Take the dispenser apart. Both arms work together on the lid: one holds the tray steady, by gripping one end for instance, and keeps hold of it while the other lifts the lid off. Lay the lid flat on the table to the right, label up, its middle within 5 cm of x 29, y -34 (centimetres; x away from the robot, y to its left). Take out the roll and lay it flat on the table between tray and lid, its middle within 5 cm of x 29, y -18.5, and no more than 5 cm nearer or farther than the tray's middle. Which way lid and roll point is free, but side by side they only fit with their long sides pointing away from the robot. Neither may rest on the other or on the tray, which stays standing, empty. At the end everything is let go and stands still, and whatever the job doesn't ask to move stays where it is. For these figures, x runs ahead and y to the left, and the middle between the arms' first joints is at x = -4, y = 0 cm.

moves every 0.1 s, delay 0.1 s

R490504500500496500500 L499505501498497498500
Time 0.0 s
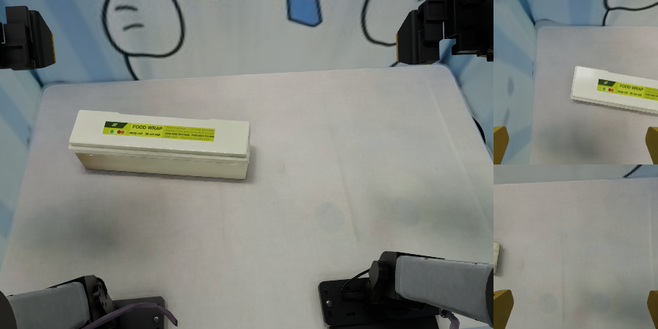C563 R567582335496588547600500508094 L428581324494587548599500512094

R480508500499492499500 L499510502497493496500
R468512500499487499500 L498516504494489494500
R462513501500485499500 L497520504493486492500
R466511500501487499500 L498519505493487492500
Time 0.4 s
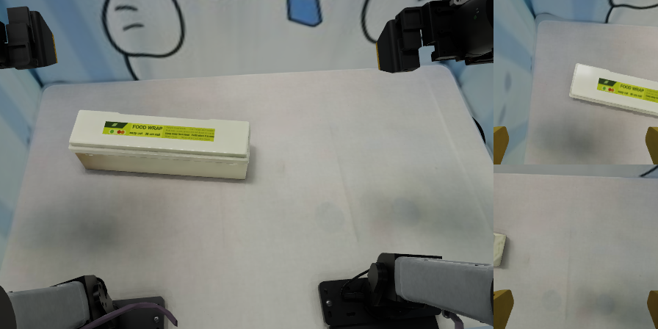C563 R560586335492590543598500519094 L428583325494589545598497519094

R465510499501487499500 L499519504493486492500
R464510498501486499500 L499519504493485492500
R464510498501486499500 L499520503493485492500
R464512499501486499500 L499521503492485492500
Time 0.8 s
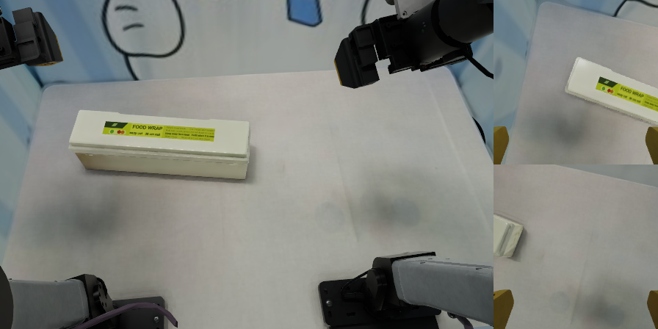C563 R547590335485590540593499536094 L427589327496593538594491532094

R462513500501486499500 L499521504492485492500
R464515500500486498500 L499520504492485492500
R463517501499486498500 L499520504492485492500
R462518501498485498500 L499521503492484492500
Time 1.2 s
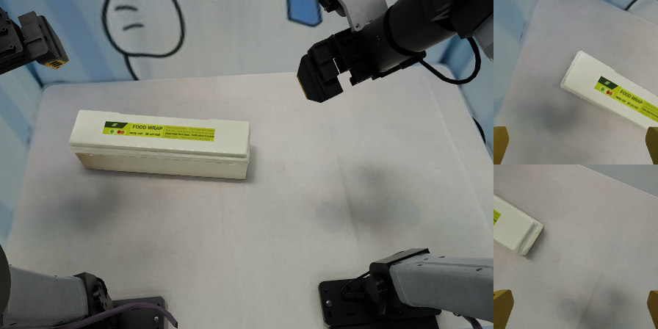C563 R535594335480590538586498551094 L426595328498596530588487546094

R463517501498485498500 L498520503493485492500
R462517501499484498500 L498520503493484491500
R461517501499483498500 L498520504493484491500
R462516499499483498500 L499520504493484491500
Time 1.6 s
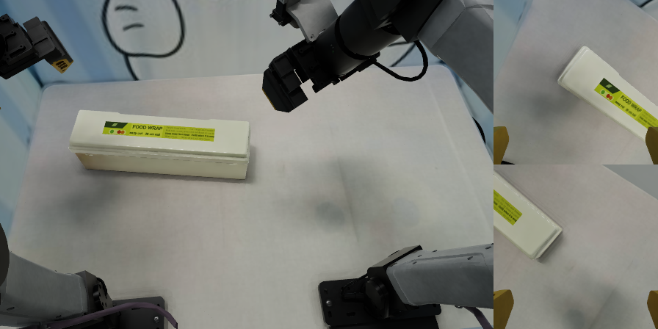C563 R522599336476591533577498564094 L426601330501598522580486559094

R462516500499483498500 L499521503492484490500
R459514500500482499500 L499521503492483490500
R459512501500483500500 L500520504493484490500
R457509501500482501500 L500519504493484490500
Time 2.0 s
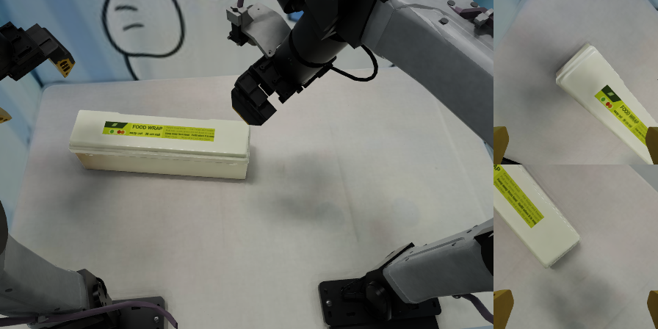C563 R511607335475593525565497576094 L424608331506599514569486571094

R455506503501481502500 L500519504493484490500
R455505502501481503500 L500518504494484490500
R454506502501481503500 L500518505494484490500
R453507501501480503500 L499518505493483490500
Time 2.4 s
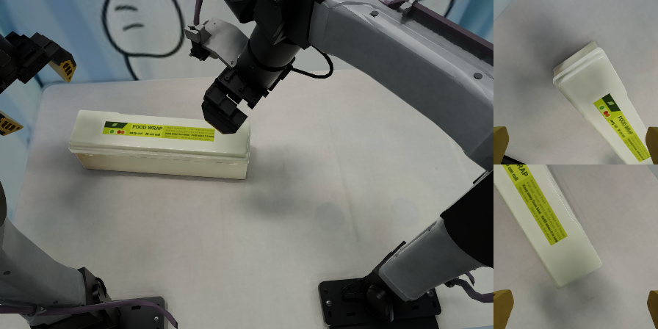C563 R499612336473594519551498586094 L424614332512599508557487581094

R454506501501481503500 L499518506493484490500
R454507500500481503500 L499518506494484490500
R453507501500480503500 L499515508495483491500
R454506500500481503500 L499514508495484491500
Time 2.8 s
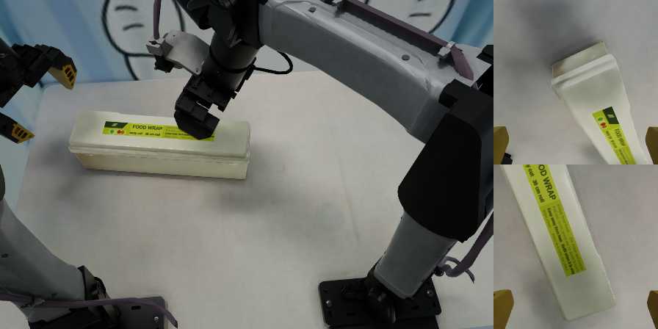C563 R486617336471595513536499593094 L423621333519598501543490590094

R457507498500481502500 L499515509495484491500
R462506497499483502500 L498513510496485492500
R466504497499485502500 L498510510497486493500
R471503497499487502500 L498507510498487494500
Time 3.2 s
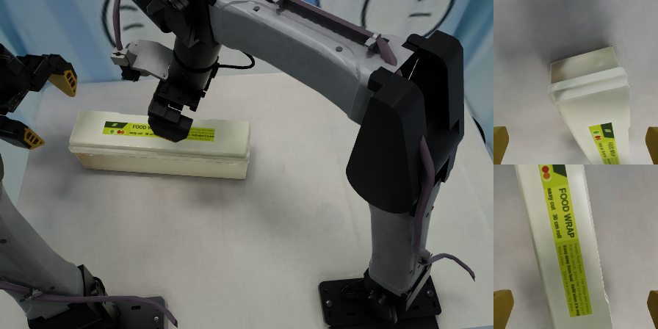C563 R474621337470595507520499598094 L423627334527596496530495595094

R479500497500490503500 L498502509500491496500
R482499497500491503500 L498503510500490496500
R483499497500492503500 L497505511499490495500
R483500497499493502500 L497507511498490495500
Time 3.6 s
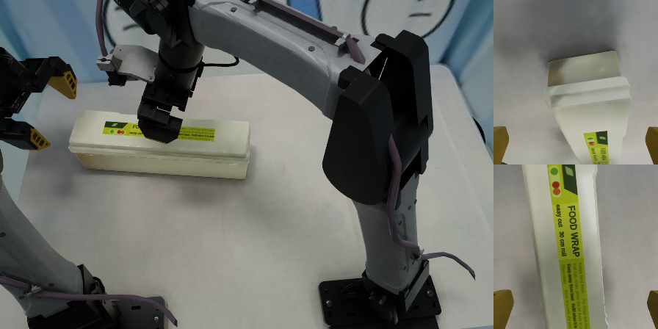C563 R469623337470595504513499599094 L423629334531595495521498598094

R484501495499493502500 L497508510498490495500
R485500496499493502500 L498505508499491495500
R487498496499495503500 L497504509500491495500
R489497497499496503500 L497504509500491496500
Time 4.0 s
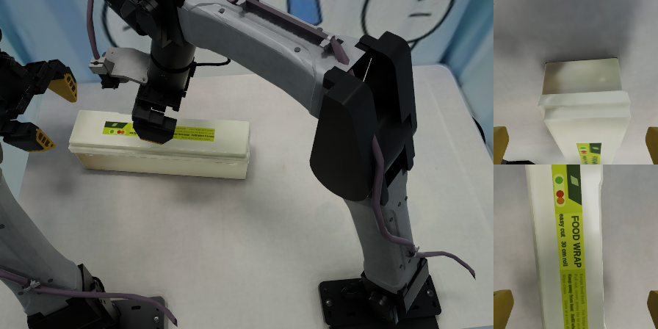C563 R467624337470595503509500600094 L423633335535593494513502599094

R491497497499496503500 L497503509500492496500
R492497497499496503500 L498501509501494497500
R492498496499497502500 L498499509502496498500
R492498497499497502500 L498498508502497499500
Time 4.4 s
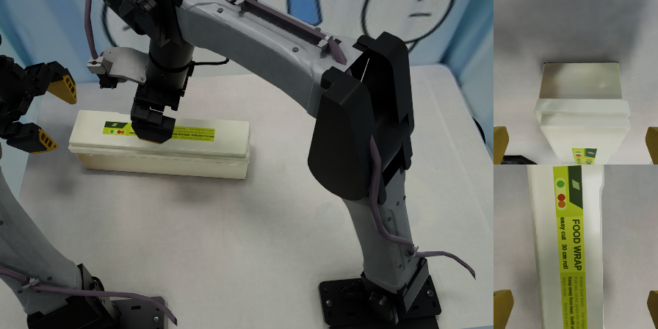C563 R466624337469595502508500600094 L423634336538592493508504600094

R494498497499497502500 L498498508502497499500
R496499497 L498498508502498499500
R498499498 L498499506
L499500503
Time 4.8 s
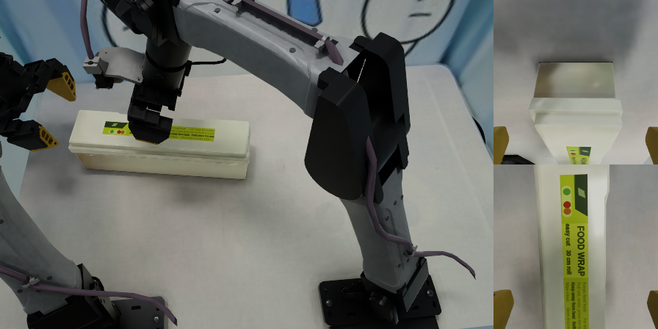C563 R464624336468595501506501600094 L422634337538592495507503600094

hold
hold
hold
R500511499 L500511500
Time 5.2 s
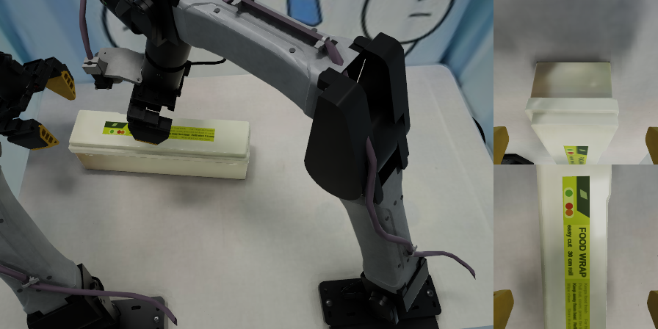C563 R464623336468595500505501600094 L422634338539592496506502600094

R500523498 L501522499
R502536495 L504535493
R505537491 L508540487496500498500
R505526492499500498500 L508534487495501498500
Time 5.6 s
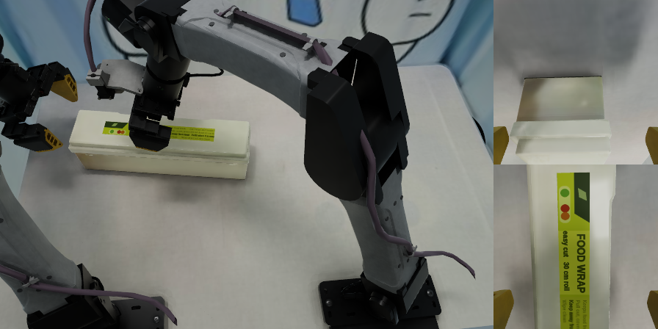C563 R463632336467594501504501600094 L421640339537593499506498600094

R505516494 L509527488495501498500
R504510497 L508523490497501498500
R505509498 L509522490497501498500
R505508498 L510519489496501498500
